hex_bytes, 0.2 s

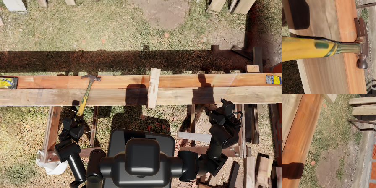R 434 1271 211, -33 58 75, 92 2 39, 105. L -421 1449 150, 23 56 79, 96 0 -28, 41. Camera 1471, 0 98 20, 100 0 0

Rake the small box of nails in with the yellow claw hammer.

8008008008008008000007A880F790948801711FFF
